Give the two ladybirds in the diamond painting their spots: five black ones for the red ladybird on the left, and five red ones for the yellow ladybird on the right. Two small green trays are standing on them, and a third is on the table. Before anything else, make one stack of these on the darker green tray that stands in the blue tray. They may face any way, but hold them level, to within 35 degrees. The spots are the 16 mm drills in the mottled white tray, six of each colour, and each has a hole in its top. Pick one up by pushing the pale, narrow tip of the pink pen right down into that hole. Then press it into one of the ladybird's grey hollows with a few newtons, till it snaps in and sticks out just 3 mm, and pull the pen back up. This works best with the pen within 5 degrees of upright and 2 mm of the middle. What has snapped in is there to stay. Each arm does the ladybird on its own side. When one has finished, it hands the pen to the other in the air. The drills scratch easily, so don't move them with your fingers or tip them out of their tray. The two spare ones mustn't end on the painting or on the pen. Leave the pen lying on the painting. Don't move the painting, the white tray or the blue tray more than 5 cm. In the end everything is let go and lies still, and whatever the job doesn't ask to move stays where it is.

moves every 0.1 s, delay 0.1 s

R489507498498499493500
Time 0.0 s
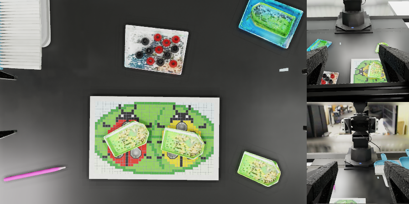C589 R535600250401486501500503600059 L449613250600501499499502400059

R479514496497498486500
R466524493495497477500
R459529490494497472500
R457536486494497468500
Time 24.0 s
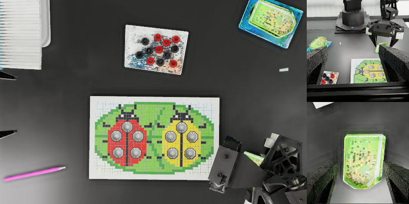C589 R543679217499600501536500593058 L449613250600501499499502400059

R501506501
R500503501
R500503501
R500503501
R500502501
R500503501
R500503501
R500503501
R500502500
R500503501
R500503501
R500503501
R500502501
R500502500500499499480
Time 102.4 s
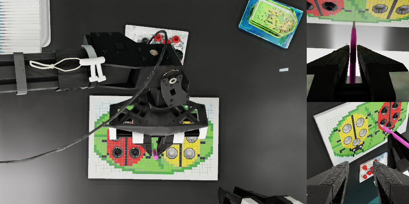C589 R519647214457585532413452510031 L493662229493581442600506496007

R465502502508500471500 L500497500
R465502503504499470500 L500498500
R468500504499498473500 L500498500
R471498503496497476500
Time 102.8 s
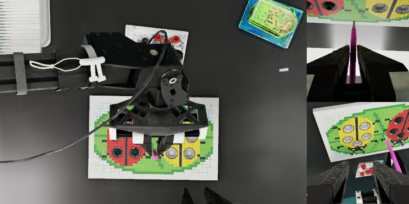C589 R507651214491591539401488504031 L493661229494581441600505497007

R469497512496498487500
R466497522497500496500
R469495525
R474492522499501503500
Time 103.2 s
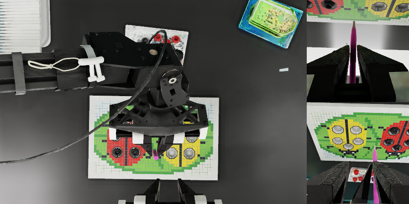C589 R496655219503593537400502503031 L493661229494581442600505497007

R485489513499501503500
R493488505
R497487502499500503500
R498486502499500503500
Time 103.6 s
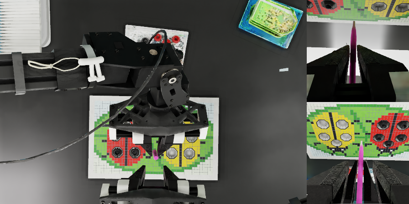C589 R493656222504593536400502504031 L493661229494581442600505497007

R498486502499500503500
R498487502499500503500
R499488501
R499491501
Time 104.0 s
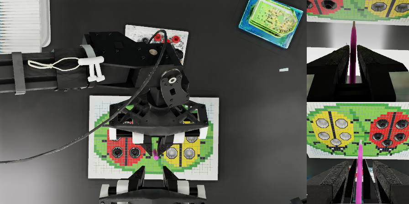C589 R493654222502593536400501503031 L493661229494581442600505497007

R500495501
R500497501
hold
hold
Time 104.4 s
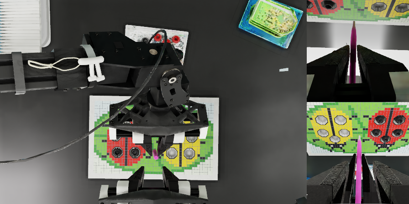C589 R492652222501593536400500503031 L493661229494581442600505497007

hold
R502502508
R503503516
R504505520
R505506519
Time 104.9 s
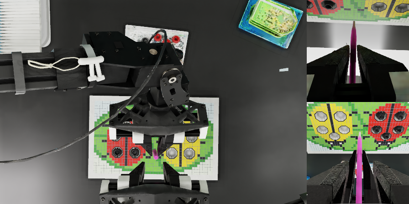C589 R493652226501593535400499503031 L493661229494581442600505497007

R504505511
R503503504
R503504500
R503503499
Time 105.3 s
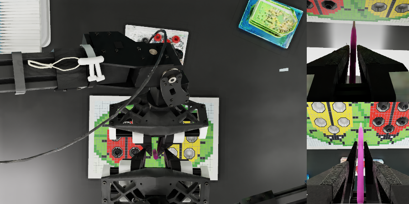C589 R493652230501593535400499504031 L493661229494581442600505497007

R502503499
R502503499
R502503499
R501502499
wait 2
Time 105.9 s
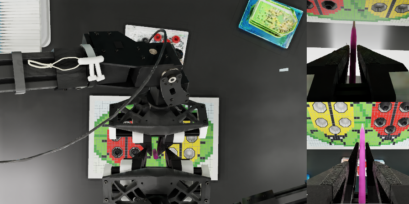C589 R494653230501593536400500504031 L493661230494581442600505497007

hold
R501502499
R501503498
R500502498500500500469
R500501498500500500469
R500501499500500500482
R501502499500500499494
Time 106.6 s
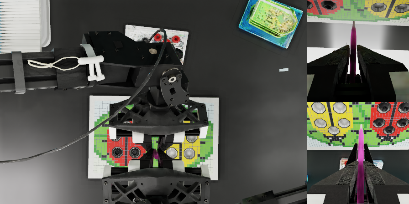C589 R493653229500593536400499503007 L493661230494581441600505497007

R501502499500500499494
R501502499500500499494
R501502499
hold
L500500500500500501525
L500500500500500501525
L500500500500500500518
hold
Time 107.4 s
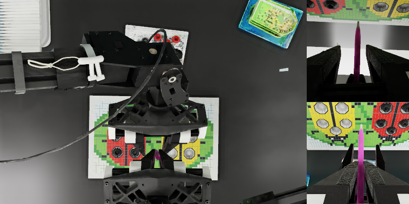C589 R494653229501593536400500503007 L493661230493581441600506496030

R498501501
hold
hold
L501499507500500500529
